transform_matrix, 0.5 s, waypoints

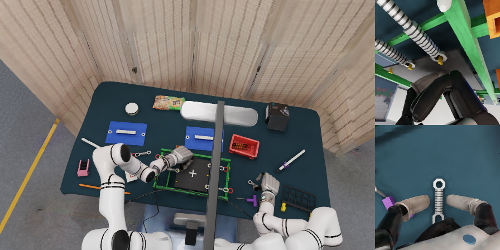R 329 -313 50, 15 31 -94, 89 -46 -1, 23, tips 14 95 117, 4 120 150, -8 77 94, -25 82 78, -43 75 77. L 373 43 60, -45 -42 -79, 80 -58 -14, 1, tips 13 98 104, 43 105 136, 34 76 79, 51 74 70, 61 80 51. Camera 14 26 1205, 46 3 -89, 10 -99 2
right matrix: 0.432 0.889 0.154 0.329 0.833 -0.458 0.310 -0.313 0.346 -0.006 -0.938 0.050; gripper: 0.023; thumb: 0.014 0.095 0.117; index: 0.004 0.120 0.150; middle: -0.008 0.077 0.094; ring: -0.025 0.082 0.078; little: -0.043 0.075 0.077
left matrix: 0.402 0.800 -0.446 0.373 0.696 -0.583 -0.418 0.043 -0.594 -0.143 -0.791 0.060; gripper: 0.001; thumb: 0.013 0.098 0.104; index: 0.043 0.105 0.136; middle: 0.034 0.076 0.079; ring: 0.051 0.074 0.070; little: 0.061 0.080 0.051

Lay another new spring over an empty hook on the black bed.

right matrix: 0.449 0.878 0.165 0.325 0.822 -0.478 0.309 -0.330 0.350 -0.003 -0.937 0.041; gripper: 0.029; thumb: 0.014 0.096 0.116
left matrix: 0.401 0.800 -0.446 0.373 0.696 -0.583 -0.419 0.043 -0.595 -0.143 -0.791 0.060; gripper: 0.000; thumb: 0.014 0.098 0.105; index: 0.043 0.104 0.136
